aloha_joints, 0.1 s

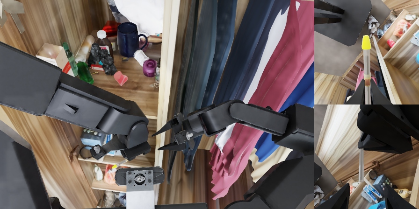R joints -95 55 82 -125 -59 42 13, 262 -50 424, -8 87 -49, 72 39 57, 40. L joints -36 -170 61 127 -30 -19 55, 229 33 397, -5 8 -100, 88 47 -1, 6. Camera -85 -9 977, 66 -6 -75, -5 -100 3
[-0.621, -2.965, 1.071, 2.217, -0.530, -0.339, 0.964, 0.06, -1.658, 0.956, 1.430, -2.189, -1.033, 0.739, 0.231, 0.40]

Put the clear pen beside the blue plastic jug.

[-0.621, -2.965, 1.071, 2.217, -0.530, -0.339, 0.964, 0.00, -1.633, 0.913, 1.443, -2.204, -1.011, 0.709, 0.238, 0.40]
